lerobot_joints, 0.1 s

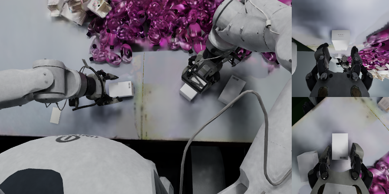R joints 7 -62 -59 -72 -87 -34 -53, 288 -175 24, -53 44 -72, 64 77 0, 64. L joints 24 -41 11 -114 -139 10 40, 269 80 45, 4 -41 -91, 100 10 -1, 66. Camera 154 -194 854, 11 21 -97, 2 -98 -21
{"right_j1.pos": 6.7, "right_j2.pos": -61.6, "right_j3.pos": -59.4, "right_j4.pos": -72.2, "right_j5.pos": -86.5, "right_j6.pos": -33.6, "right_j7.pos": -53.4, "right_grip.pos": 54, "left_j1.pos": 24.0, "left_j2.pos": -41.3, "left_j3.pos": 10.8, "left_j4.pos": -113.6, "left_j5.pos": -139.1, "left_j6.pos": 10.2, "left_j7.pos": 40.4, "left_grip.pos": 55}

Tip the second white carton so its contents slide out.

{"right_j1.pos": 6.6, "right_j2.pos": -61.6, "right_j3.pos": -59.5, "right_j4.pos": -72.2, "right_j5.pos": -86.6, "right_j6.pos": -33.4, "right_j7.pos": -54.0, "right_grip.pos": 49, "left_j1.pos": 23.1, "left_j2.pos": -39.6, "left_j3.pos": 10.4, "left_j4.pos": -115.3, "left_j5.pos": -139.8, "left_j6.pos": 10.7, "left_j7.pos": 40.9, "left_grip.pos": 55}
